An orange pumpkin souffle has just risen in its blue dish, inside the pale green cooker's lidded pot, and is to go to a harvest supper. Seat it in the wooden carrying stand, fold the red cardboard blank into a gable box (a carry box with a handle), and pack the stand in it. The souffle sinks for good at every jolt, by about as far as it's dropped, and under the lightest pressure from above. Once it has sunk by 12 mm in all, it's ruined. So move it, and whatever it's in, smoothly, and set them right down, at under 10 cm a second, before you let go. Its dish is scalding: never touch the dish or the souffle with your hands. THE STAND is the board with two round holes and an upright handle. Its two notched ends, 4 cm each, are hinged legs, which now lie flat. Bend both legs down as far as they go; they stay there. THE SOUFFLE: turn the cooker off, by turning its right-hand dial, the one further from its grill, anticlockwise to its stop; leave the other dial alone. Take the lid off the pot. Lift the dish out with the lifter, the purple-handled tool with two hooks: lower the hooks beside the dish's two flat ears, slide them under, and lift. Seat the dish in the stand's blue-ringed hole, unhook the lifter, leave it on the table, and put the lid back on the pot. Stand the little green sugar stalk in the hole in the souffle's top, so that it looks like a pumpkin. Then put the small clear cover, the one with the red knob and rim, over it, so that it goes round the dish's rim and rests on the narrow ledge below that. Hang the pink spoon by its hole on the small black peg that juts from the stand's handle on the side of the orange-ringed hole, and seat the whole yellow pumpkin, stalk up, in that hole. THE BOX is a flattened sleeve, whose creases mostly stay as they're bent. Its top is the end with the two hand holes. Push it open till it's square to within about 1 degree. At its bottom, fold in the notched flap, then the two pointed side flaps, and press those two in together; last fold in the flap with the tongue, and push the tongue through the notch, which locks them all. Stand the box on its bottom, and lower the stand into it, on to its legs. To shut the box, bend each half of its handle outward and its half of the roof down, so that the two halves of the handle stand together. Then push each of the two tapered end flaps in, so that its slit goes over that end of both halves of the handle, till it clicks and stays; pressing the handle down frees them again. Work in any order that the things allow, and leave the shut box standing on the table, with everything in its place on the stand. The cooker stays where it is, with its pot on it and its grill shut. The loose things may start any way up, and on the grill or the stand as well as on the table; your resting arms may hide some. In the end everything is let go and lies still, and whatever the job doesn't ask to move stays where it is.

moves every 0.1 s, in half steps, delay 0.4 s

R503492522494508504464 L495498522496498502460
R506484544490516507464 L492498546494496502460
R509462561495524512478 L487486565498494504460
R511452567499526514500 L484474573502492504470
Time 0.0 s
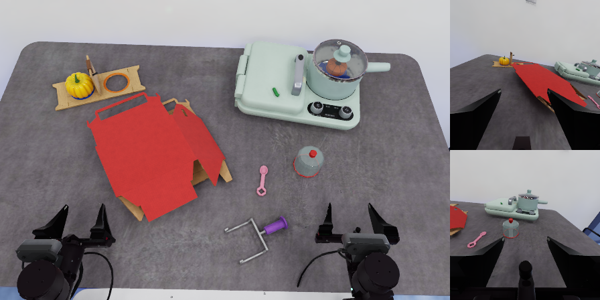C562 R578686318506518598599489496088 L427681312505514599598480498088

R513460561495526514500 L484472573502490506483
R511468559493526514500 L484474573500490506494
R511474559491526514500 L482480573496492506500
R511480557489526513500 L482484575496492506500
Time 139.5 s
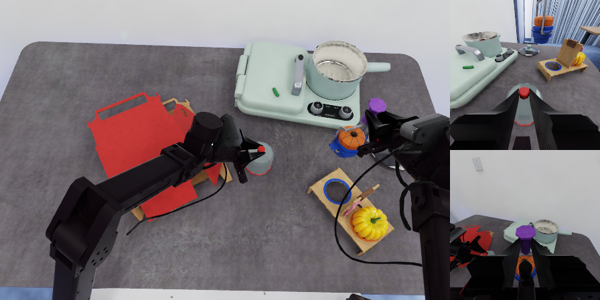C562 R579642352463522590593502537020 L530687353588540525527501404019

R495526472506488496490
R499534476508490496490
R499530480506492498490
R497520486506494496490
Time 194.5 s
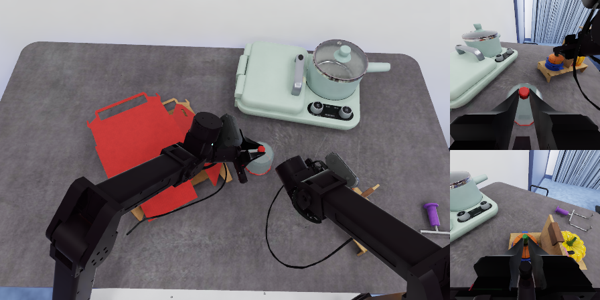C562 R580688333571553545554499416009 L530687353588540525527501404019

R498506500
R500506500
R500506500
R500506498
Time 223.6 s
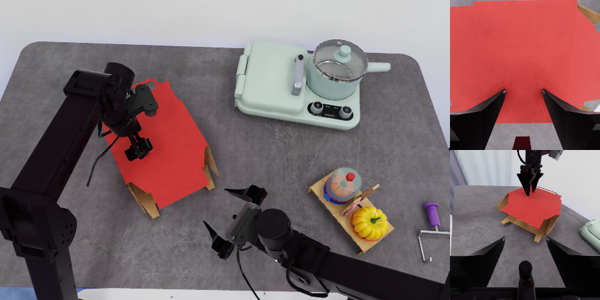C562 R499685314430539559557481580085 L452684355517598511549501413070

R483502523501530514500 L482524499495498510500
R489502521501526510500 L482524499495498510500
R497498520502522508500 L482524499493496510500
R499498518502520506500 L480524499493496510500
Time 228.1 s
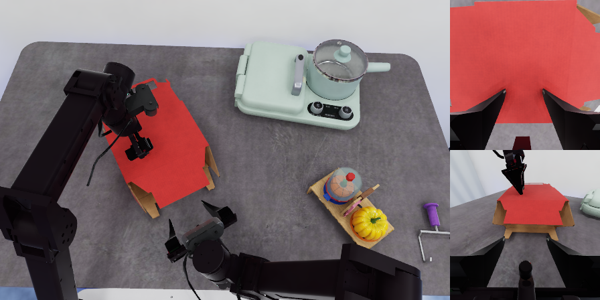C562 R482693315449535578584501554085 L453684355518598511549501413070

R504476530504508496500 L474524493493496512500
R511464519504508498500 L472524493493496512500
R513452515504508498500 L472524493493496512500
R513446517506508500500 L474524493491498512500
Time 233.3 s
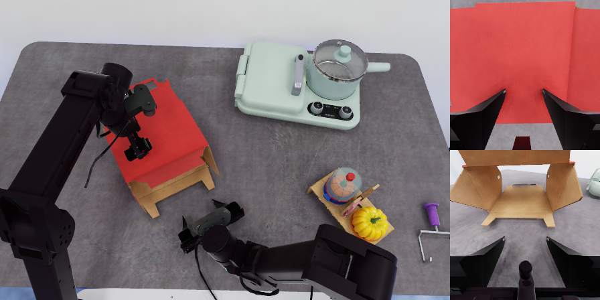C562 R489709321452548574584502553085 L452684355519597512549501413070

R508500506 L474524493491496514500
R508500506 L474524493491498514500
R508500506 L474524493491498514500
R506500504 L474524493493496512500
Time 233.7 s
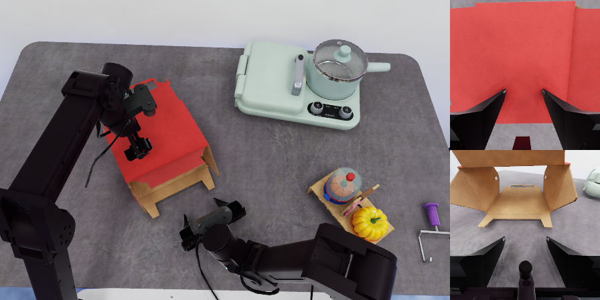C562 R490709322454547575585501552085 L452684355519597512549501413070

R506500504 L474524493493496512500
R506500504 L474524493491496514500
R504500504 L474524493491496514500
R504500504 L474524493491496514500
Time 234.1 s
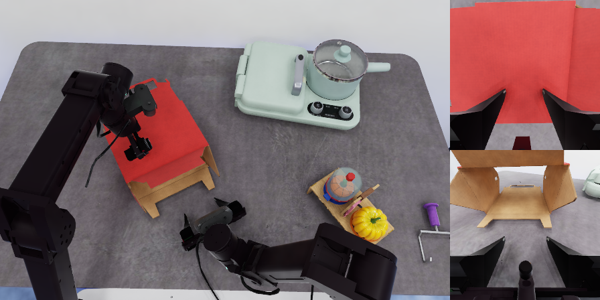C562 R490709322454547575586501552085 L452684355519597512549501413070

R504498504 L474524493493496512500
R504498504 L474524493493496512500
R504498504 L474524493491496514500
R506498504 L474526493491496514500
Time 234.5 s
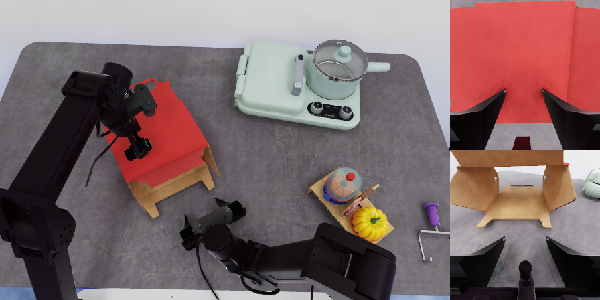C562 R490709322454547575586501552085 L452684355519597512549501413070

R504498504 L474524493491496514500
R504498504 L474524493493496514500
R504498504 L474524493493496512500
R503510510 L474524493491496512500
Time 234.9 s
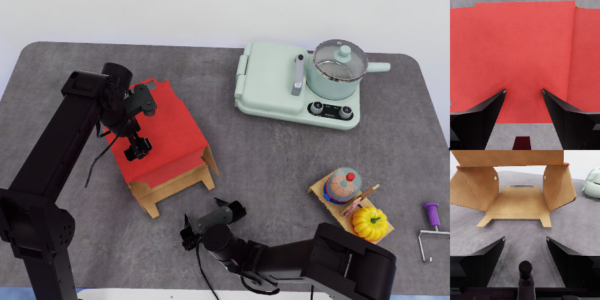C562 R490710322454547575586501552085 L452684355519597512549501413070

R503522514 L472524493491496514500
R501522518 L472524491491496514500
R495512518502502500500 L470524490493496514500
R489502517 L470524490493496514500
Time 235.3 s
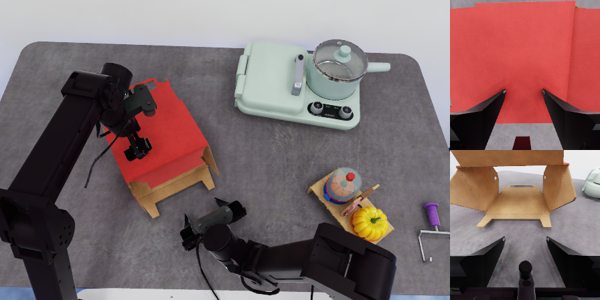C562 R490710322454547575586501552085 L452684355519597512549501413070

R487498517 L468526490491496514500
R487498519 L468526490491498514500
R487500519 L468524490491498516500
R489502519 L468524490491498516500
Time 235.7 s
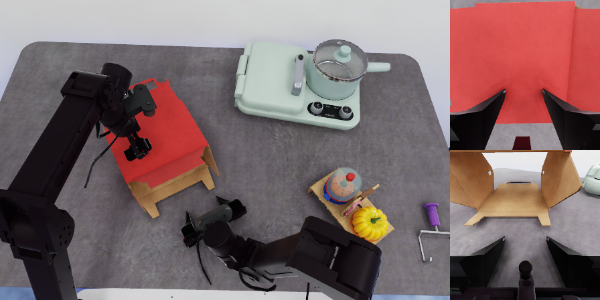C562 R490714325456547576587500550085 L452684355520597512549501413070

R489502519 L468524490491496516500
R489492517502498500500 L468526490491496516500
R491482514506498502500 L468526490491496516500
R491472514514500507500 L468524490491496516500
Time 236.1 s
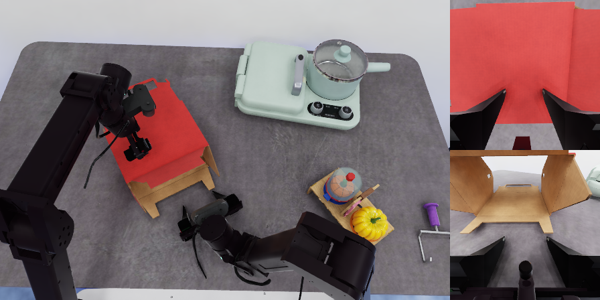C562 R488713329456546577587500550085 L452684355520597512549501413070

R489460517519500511500 L468524490491496516500
R487462525521500513500 L468526490491496516500
R485472527519500511500 L468526490491496516500
R483492527514502509500 L468524490491496516500
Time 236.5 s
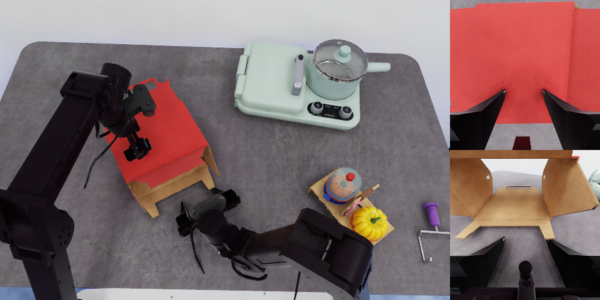C562 R487713331456546577587499550085 L452684355520597512549501413070

R479502527508500506500 L468524490491496516500
R479510523 L468524490491496516500
R479512521 L468524490491496516500
R474506509 L468526490491496516500
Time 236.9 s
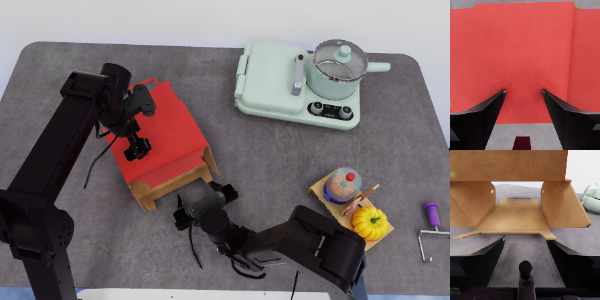C562 R484708335453534581586499550085 L452684355520597512549501413070

R470498500500500500500 L468524490491496516500
R468494496 L468524490491496516500
R466492494 L468526490491496516500
R468490498 L470524490491496514500
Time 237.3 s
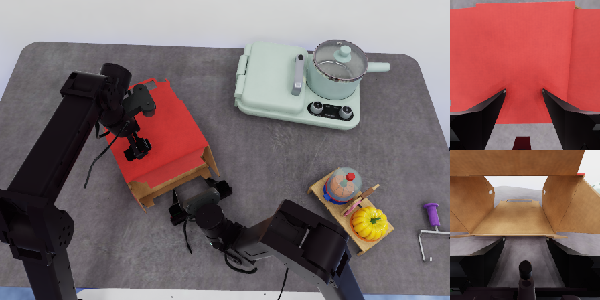C562 R481711339453532582587499550085 L452684355520597512549501413070

R472488503 L470524490491496514500
R476488507504498506500 L470524490491496514500
R477488511506498506500 L470524490491496514500
R481486511508500508500 L470526490491496514500
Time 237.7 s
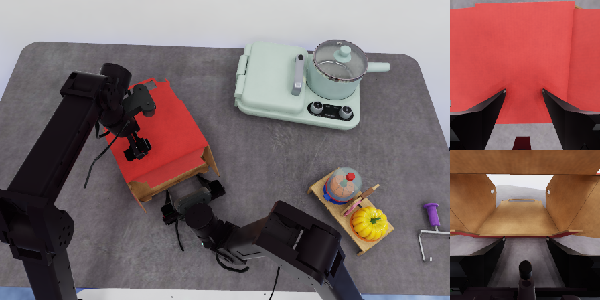C562 R476711339454533583587498549086 L452684355520597512549501413070

R485484509508500508500 L470524490491496514500
R494484502506500506500 L470524490491496514500
R498484494506500506500 L470524490491496516500
R505476472508500508500 L470524490491496516500
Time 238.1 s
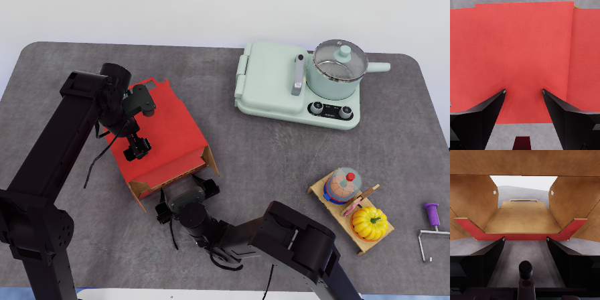C562 R473711340454532583587498549086 L452684355520597512549501413070

R513472451508500506500 L470524490491496514500
R511466437510502507500 L472524491491498514500
R511464435512502509500 L472524491491498516500
R510474454510502507500 L470524490491496516500
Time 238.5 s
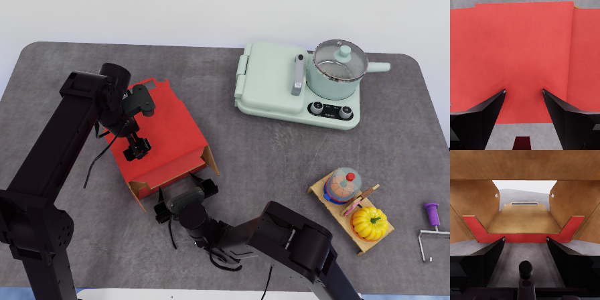C562 R472709339453528583587499550086 L452684355520597512549501413070

R508476462510502507500 L470524490491496514500
R504476460510502505500 L470524490491496514500
R506476464508504504500 L472526491491496514500
R502480468508502504500 L472524491491496514500
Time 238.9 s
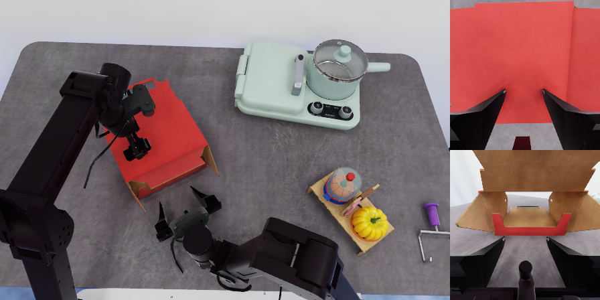C562 R474705327451522584586499551086 L452684355520597512549501413070

R505488484504502504500 L472524491491496514500
R505490486504502502500 L470524490491496514500
R503492484 L472524491491496514500
R501490482504500502500 L472524491491496514500
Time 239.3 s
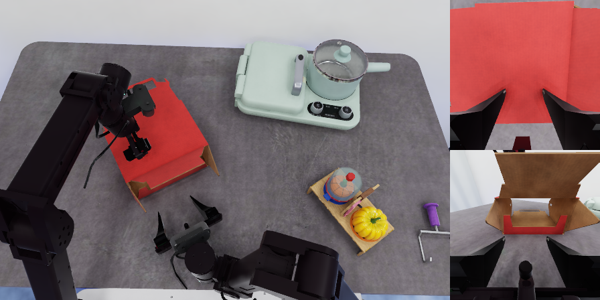C562 R474701320451516586587499550086 L452684355520597512549501413070

R503490486 L470524490491496514500
R503490488504502502500 L470524490491496514500
R503492486 L472524491491496514500
R503492486504500502500 L472524491491496514500
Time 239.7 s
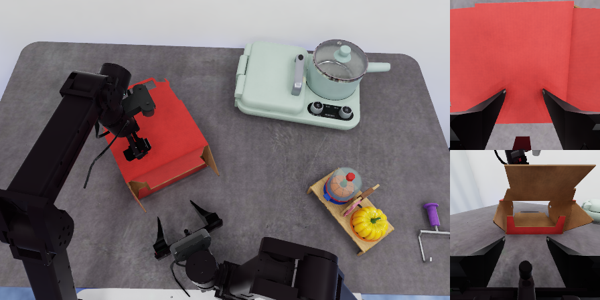C562 R475700317451514586587499550086 L452684355520597512549501413070

R502496492 L470524490491496514500
R502496498 L472524491491496514500
L472524491491496514500
L472524491491496514500
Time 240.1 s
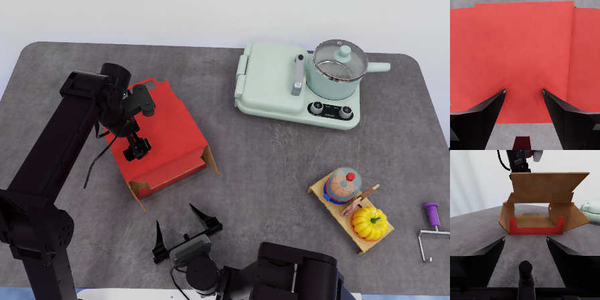C562 R475698314451511586587500550086 L452684355520597512549501413070

L470524490491496514500
L472524491491496514500
L470524490491496514500
L470524490491496514500
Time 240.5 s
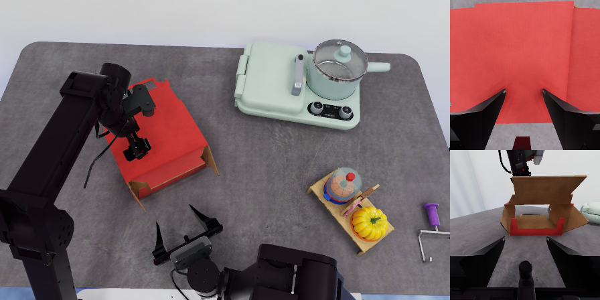C562 R475698314450510586587500550086 L452684355520597512549501413070

R474494495492500496500 L470524490491496514500
R446488491486498491500 L471524488491496514500
R437486513486498491500 L469524488491496514500
R444494537486498493500 L467524488491496514500
R464502534490498495500 L467524488491496516500
R494508534494498496500 L469524488491496516500
R512508537 L469524488491496516500
R520502539500498500500 L469524488491496516500
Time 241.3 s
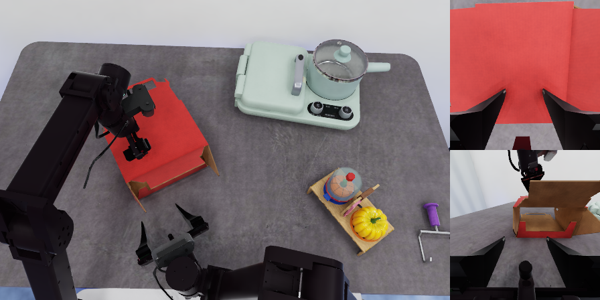C562 R465695314450517585586499551086 L452684355520597512549501413070

R528500542 L469526488491496516500
R522494543504498504500 L469524488491496516500
R518492545506498506500 L469524488491496516500
R510492545508500506500 L469524488491496516500
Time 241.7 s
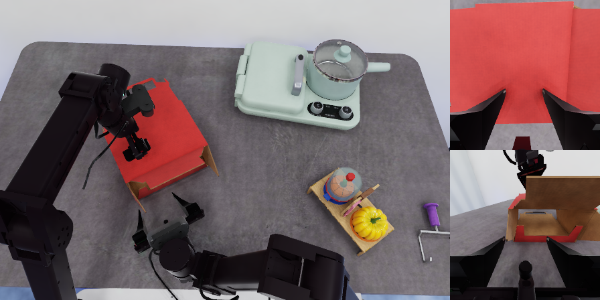C562 R464696321451521584586499551086 L452684355520597512549501413070

R504496542508500506500 L469526488489496515500
R498496538508500504500 L469524488489496515500
R494494536510500505500 L469524488491496516500
R505496518506500504500 L469524488491496516500
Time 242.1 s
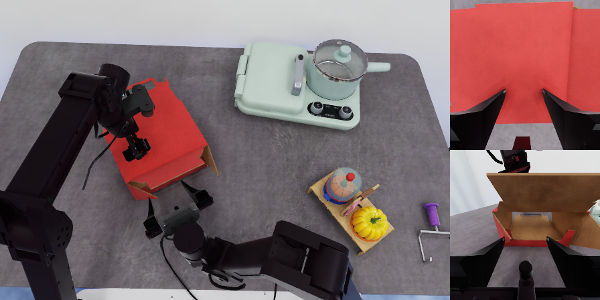C562 R469696329450518585586499551086 L452684355520597513549501413070

R518496503 L470524490491496514500
R537498478 L470524490491496516500
R546494458498500500500 L470524490491498516500
R540490462 L470524490491496516500
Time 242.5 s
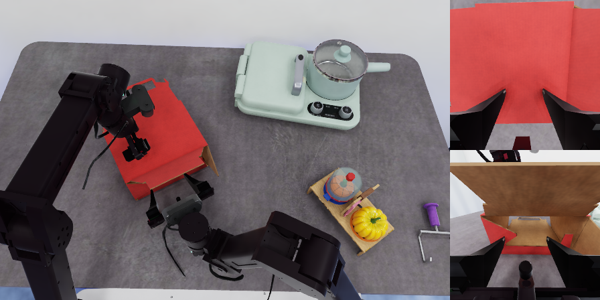C562 R469696335449513585586499551086 L452684355520597512549501413070

R544492468494500502500 L470524490491496514500
R559496473492500500500 L470524490491496514500
R553496479492500500500 L470524490491496514500
R554498497494500500500 L470524490491496514500
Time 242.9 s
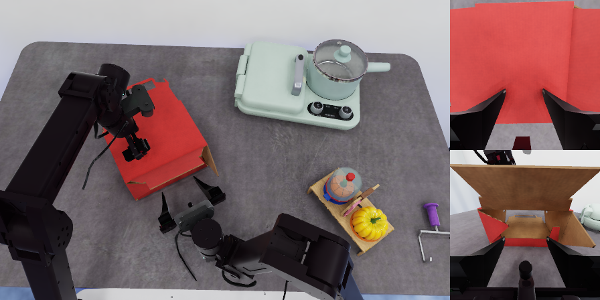C562 R477697331450514585586497551086 L452684355520597512549501413070

R563500511494500500500 L470524490491496514500
R553498515 L470524490491496514500
R520494535 L470524490491496514500
R501492560 L470524490491496516500
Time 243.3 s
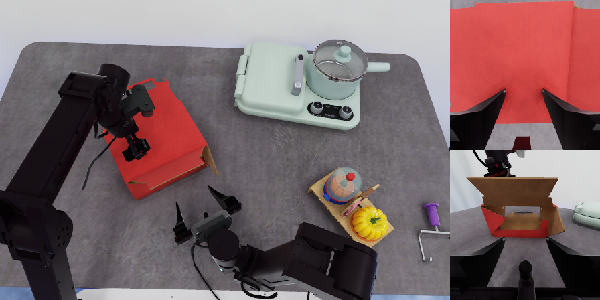C562 R487696325450518585586498551086 L452684355520597512549501413070

R493494550 L470524490491496514500
R477500525 L470524490491496514500
R455500514 L470524490491496516500
R446500503 L470524490491496514500
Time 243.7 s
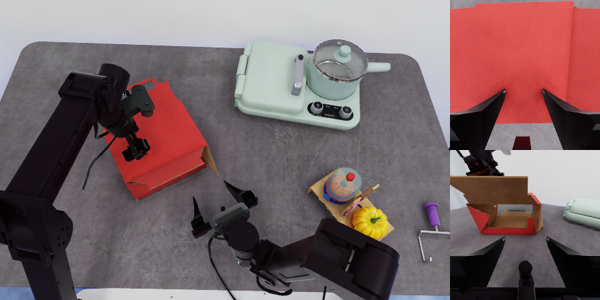C562 R495696331451520585587499550086 L452684355520597512549501413070

R448502493 L470524490491496514500
R450502493502500500500 L470524490491496514500
R450500499504498502500 L470524490491496514500
R454498508506498504500 L470524490491496514500
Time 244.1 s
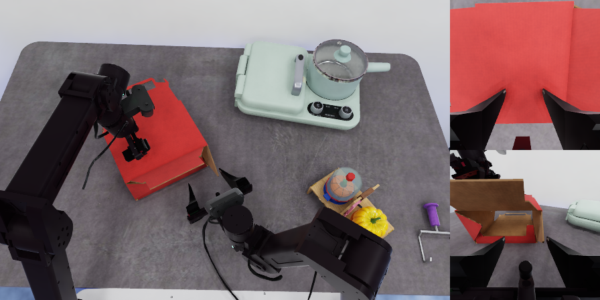C562 R491695337451520585587500550086 L452684355520597512549501413070

R455496514506498504500 L470524490491496514500
R461496516508498506500 L470524490491496514500
R467496518508498506500 L470524490491496516500
R478494505508498506500 L470524490491496516500
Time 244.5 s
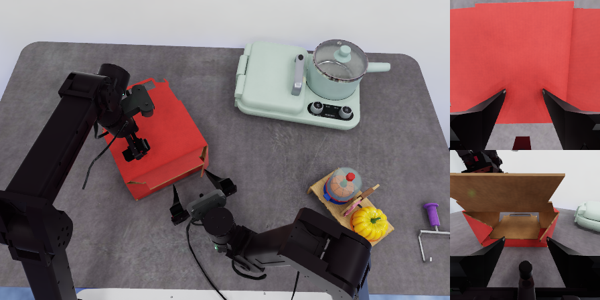C562 R482696337451518585587499550086 L452684355520597512549501413070

R482492493510498507500 L470524490491496514500
R489490475510498507500 L470524490491496514500
R496488462510498507500 L470524490491496514500
R495490484510500507500 L470524490491496514500
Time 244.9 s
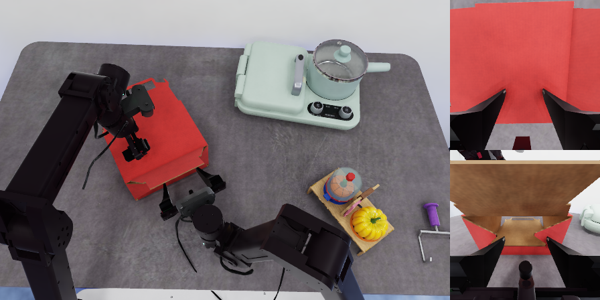C562 R476696340451513586587499550086 L452684355520597512549501413070

R487490509510500507500 L472524491491496514500
R483490521508498506500 L472524491491496514500
R481488521506496506500 L472524491491496514500
R477486519506494508500 L472524491491496514500
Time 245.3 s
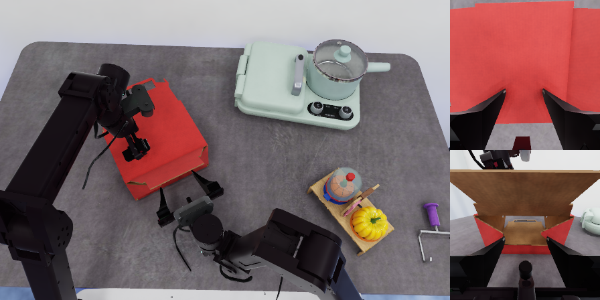C562 R475695336450508586586498550086 L451684354520597512549501413070

R475486517506494508500 L472524491491496514500
R475484517506494508500 L472524491491496514500
R475484517506494506500 L474524491491496514500
R475484517506492506500 L474524493491496514500
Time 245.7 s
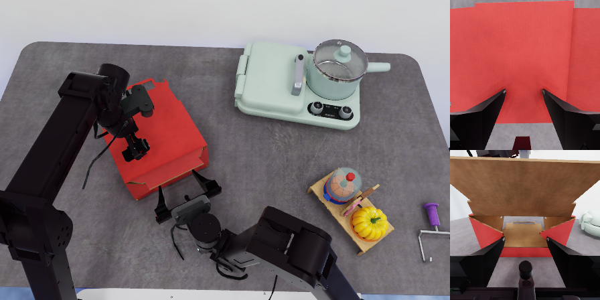C562 R473696338452504588588497548086 L451684354520597512549501413070

R473484517506492506500 L476524493491496512500
R473486517506492506500 L476524493493498512500
R475486515506492506500 L476524493493498512500
R478486509506492506500 L478524493493498512500
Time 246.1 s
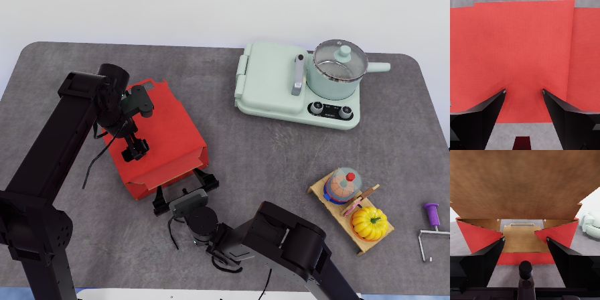C562 R472696343453502588588498547086 L451684354519598512549501413070

R480486507506492506500 L480524495493498512500
R484488501504492504500 L480524495493498512500
R486488495502492504500 L480524495493498512500
R497488482500492502500 L480524495493498512500
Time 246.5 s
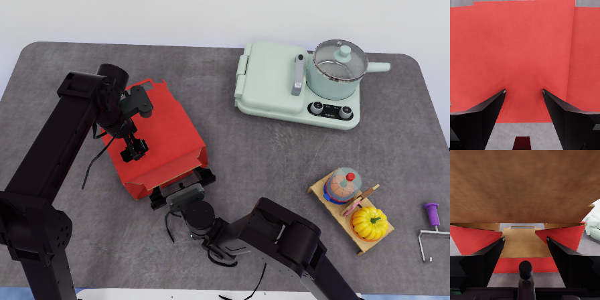C562 R470695346453500588588498547086 L450684354518598511549501413070

R504490470496492502500 L480524495493498512500
R510490460494494500500 L480524495493498512500
R514492457492496500500 L480524495493498512500
R521490449488498497500 L480524495493498512500
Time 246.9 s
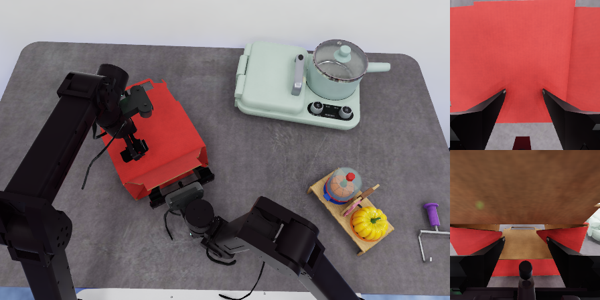C562 R469695347453499588588498547086 L450684354518598511549501413070

R527488445484498495500 L480524495493498512500
R529486447480500493500 L480524495493498512500
R526488455478500491500 L480524495493498510500
R524494463481500489500 L480524495493498512500
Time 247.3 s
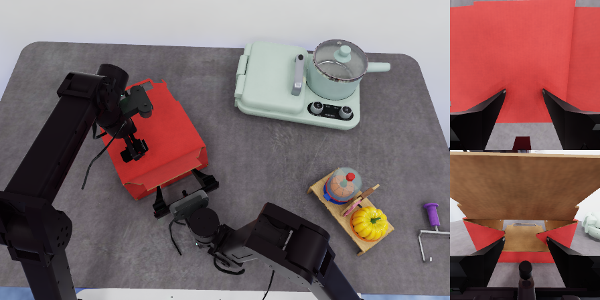C562 R472695341450503587587497550086 L450684354518598511549501413070

R520498469482502491500 L480524495493498512500
R513502481488502493500 L480524495493498512500
R511500485490502495500 L480524495493498512500
R511498487490500497500 L480524495493498512500
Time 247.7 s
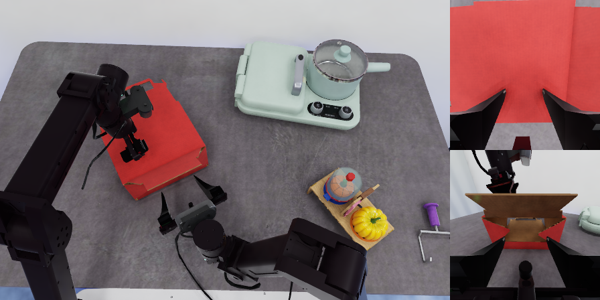C562 R477691329450515585586499551086 L450684354518598511549501413070

R509494486492500498500 L480524495493498512500
R509496486492500498500 L480524495493498512500
R509496486492500498500 L480524495493498512500
R509496486492502498500 L480524495493498510500
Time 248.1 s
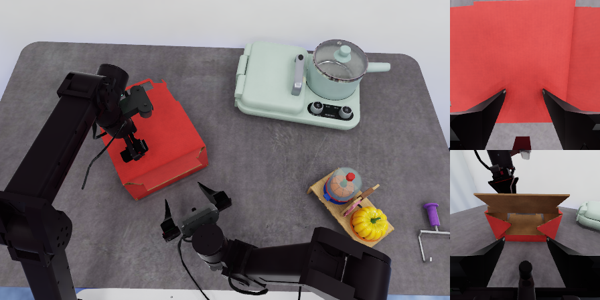C562 R480691325451524584586498551086 L450684354518598511549501413070

R507496488494502498500 L480524495493498510500
R504496494 L480524495493498512500
R502496500 L480524495493498512500
L480524495493498512500
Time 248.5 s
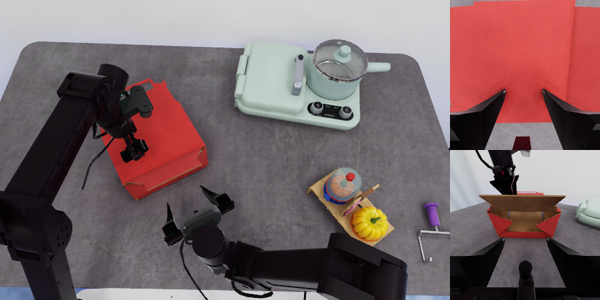C562 R481690322451529582586499551086 L450684354518598511549501413070

R500496502 L480524495493498512500
R502496502 L480524495493498512500
R500496502 L480524495493498512500
R500496500 L480524495493498512500
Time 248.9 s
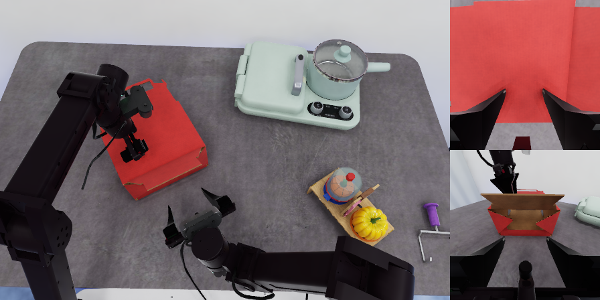C562 R482690321452531582586498551086 L450684354518598511549501413070

R500496502 L480524495493498512500
R500496502 L480524495493498512500
R500494502 L480524495493498512500
R500496502 L480524495493498512500
R500496502 L480524495493498512500
R500494502 L480524495493498512500
R500494502 L480524495493498510500
R500496502 L480524495493498512500
R500496502 L480524495493498512500
R500494500 L480524495493498512500
R500494502 L480524495493498512500
R500496502 L480524495493498512500
R500496502 L480524495493498512500
R500496502 L480524495493498512500
R500496502 L480524495493498512500
R500494502 L480524495493498512500
R500494500 L480524495493498512500
R500496500 L480524495493498512500
L480524495493498512500
L480524495493498512500
L480524495493498512500
L482524495493498512500
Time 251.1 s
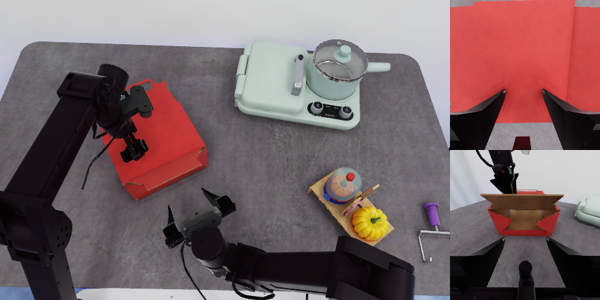C562 R482690321452531582586499551086 L450684354518598511549501413070

L484524495493498512500
L484524497493498512500
L486524497493498510500
L486524499493496510500
L488524499493496510500
L488524499493498510500
L486524499493498510500
L486524499493498510500
L486524499493498510500
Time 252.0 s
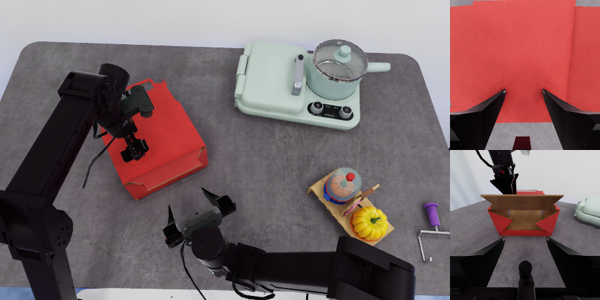C562 R482690321452531582586499551086 L450684354518598511549501413070

L486524499493496510500
L486524497493496510500
L486524497493496510500
L486524499493498510500
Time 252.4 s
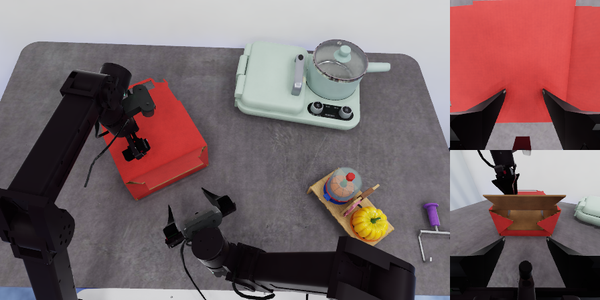C562 R482689321452531582586499551086 L451684354518598511549501413070

L486524499493498510500
L484524497493496510500
L482524495493496510500
L482524495493496510500
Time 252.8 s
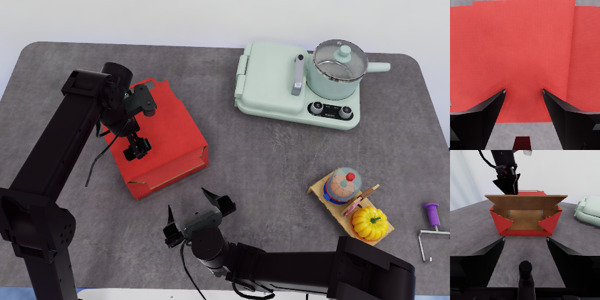C562 R482689321452531582586499551086 L452684355518598511549501413070

L482524495493498510500
L482524497493498510500
L482524495493496510500
L482524495493496510500
R500474498490500495500 L480524495493496510500
R502448498481500489500 L480524495493498510500
R502434494475498487500 L478524495493498510500
R505444490471498480500 L478524493493496510500
R507466488473498481500 L476524493493496512500
